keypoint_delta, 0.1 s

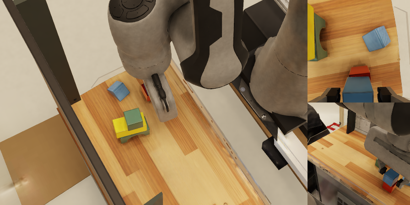R -1 801 397, 10 99 3, -34 0 94, 45. Camera 851, 0 91 41, 100 0 0

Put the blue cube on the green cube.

R500500499498500505501500496
